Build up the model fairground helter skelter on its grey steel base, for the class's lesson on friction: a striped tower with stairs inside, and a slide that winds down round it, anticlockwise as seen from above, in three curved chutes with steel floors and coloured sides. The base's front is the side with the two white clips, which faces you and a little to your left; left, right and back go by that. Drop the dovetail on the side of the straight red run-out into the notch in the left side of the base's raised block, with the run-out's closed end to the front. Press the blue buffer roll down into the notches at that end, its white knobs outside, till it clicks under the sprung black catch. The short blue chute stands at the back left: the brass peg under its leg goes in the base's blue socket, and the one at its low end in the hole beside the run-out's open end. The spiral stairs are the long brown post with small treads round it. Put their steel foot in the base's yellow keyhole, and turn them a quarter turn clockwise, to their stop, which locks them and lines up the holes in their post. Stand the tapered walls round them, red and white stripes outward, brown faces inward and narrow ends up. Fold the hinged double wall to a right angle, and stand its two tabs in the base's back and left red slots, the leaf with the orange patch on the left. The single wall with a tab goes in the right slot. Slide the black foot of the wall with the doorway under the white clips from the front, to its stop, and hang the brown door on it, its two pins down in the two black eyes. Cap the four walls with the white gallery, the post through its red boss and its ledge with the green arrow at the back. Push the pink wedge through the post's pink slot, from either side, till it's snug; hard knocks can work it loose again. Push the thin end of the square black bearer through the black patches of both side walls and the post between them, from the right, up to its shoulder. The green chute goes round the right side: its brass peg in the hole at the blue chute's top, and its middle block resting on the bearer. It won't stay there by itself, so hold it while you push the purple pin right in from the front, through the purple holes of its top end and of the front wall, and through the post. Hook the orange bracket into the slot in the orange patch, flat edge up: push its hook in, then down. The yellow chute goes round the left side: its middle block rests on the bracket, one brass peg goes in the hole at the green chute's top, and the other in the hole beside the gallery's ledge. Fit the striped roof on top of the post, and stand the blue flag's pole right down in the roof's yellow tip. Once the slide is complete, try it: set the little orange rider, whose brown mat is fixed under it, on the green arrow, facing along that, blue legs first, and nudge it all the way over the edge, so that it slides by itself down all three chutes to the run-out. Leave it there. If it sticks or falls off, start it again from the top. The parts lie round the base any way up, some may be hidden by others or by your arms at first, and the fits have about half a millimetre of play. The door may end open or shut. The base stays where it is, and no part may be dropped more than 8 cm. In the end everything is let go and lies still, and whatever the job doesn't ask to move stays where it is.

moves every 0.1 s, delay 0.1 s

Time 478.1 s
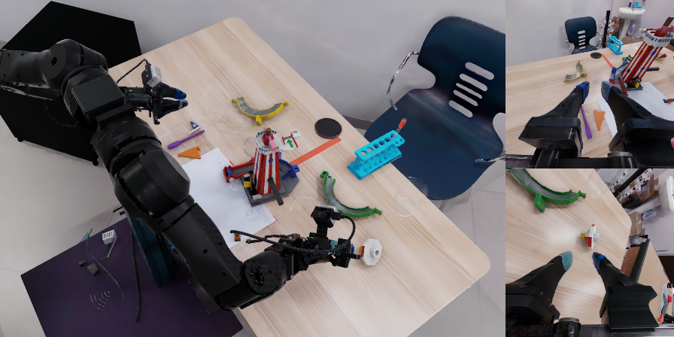C555 R557754369567565535573448455033e494685320 L459723461594526524524500403020e369676436

R509506500
R509505501
R508504500500501499500
R506503501
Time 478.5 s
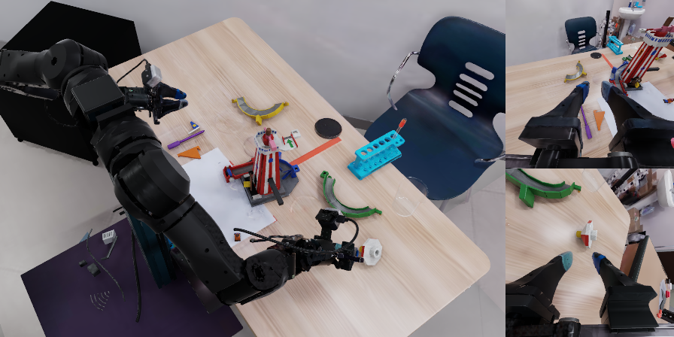C555 R559756368569565531571447453033e494687323 L459723461594526524524500403020e369676436

R505503503
R506503503
R507504503
R505502503
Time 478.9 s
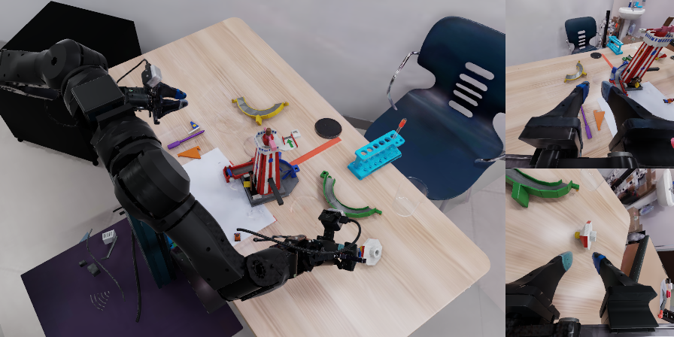C555 R561758369570565531570447453033e495688325 L459723461594526524524500403020e369676436

R503500502
hold
hold
hold
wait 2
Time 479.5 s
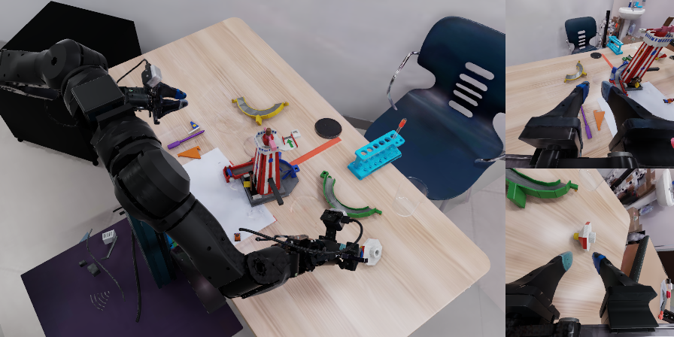C555 R562758369570565531570447453033e495689326 L459723461594526524524500403020e369676436

hold
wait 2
R505505503
R510509505499499499500
R512510506
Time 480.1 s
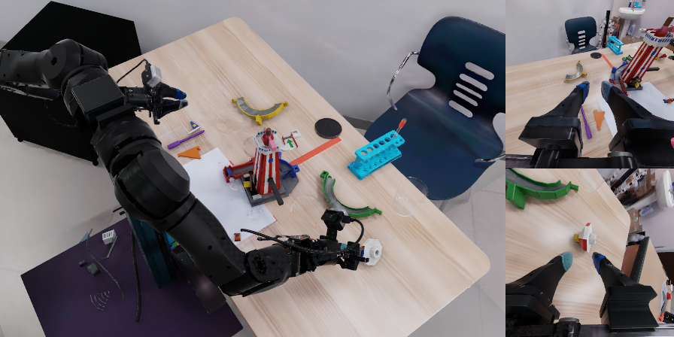C555 R563759370570564532570446453033e495690328 L459723461594526524524500403020e369676436

R513509504
R511508502
R509506501
R506505499
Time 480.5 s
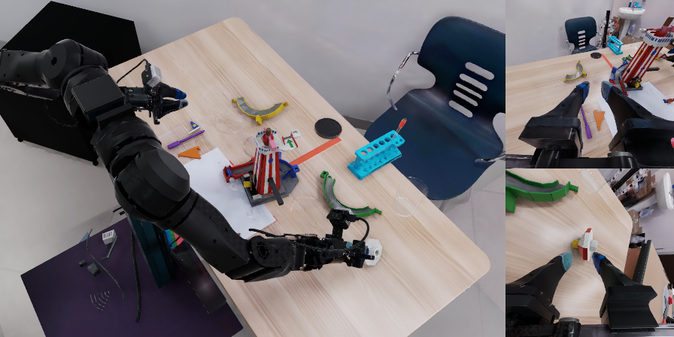C555 R568763373570564532570446454033e496692336 L459723461594526524524500403020e369676436

R505504500
R504503500
R503502500
R502501499500500500495
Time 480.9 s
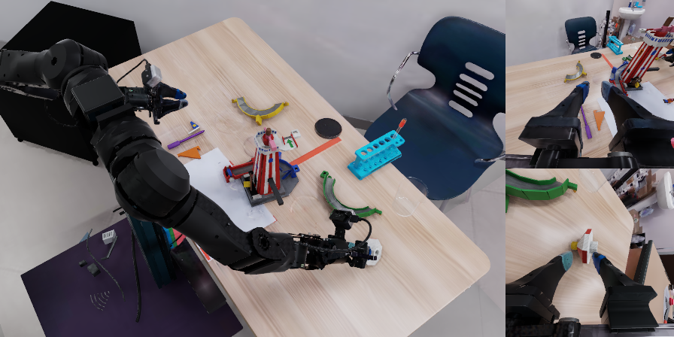C555 R569764373570564531570446454033e497693341 L459723461594526524524500403020e369676436

R501501499500500500495
R500500500500500500493
R500500500500500500493
R500500500500500500493
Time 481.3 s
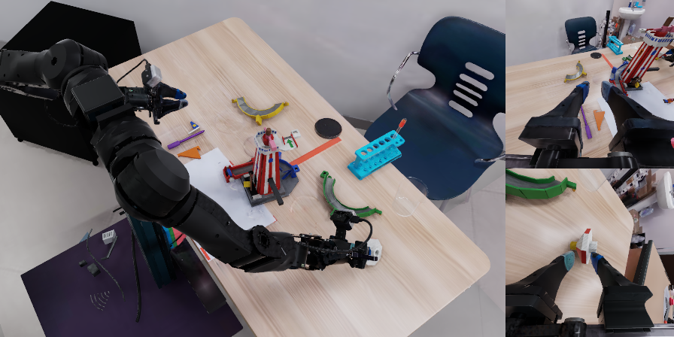C555 R570765373570564531570446454026e497693342 L459723461594526524524500403020e369676436

R500500499500500500493
R500500500500500500493
R500500499500500500493
R500500499500500500493
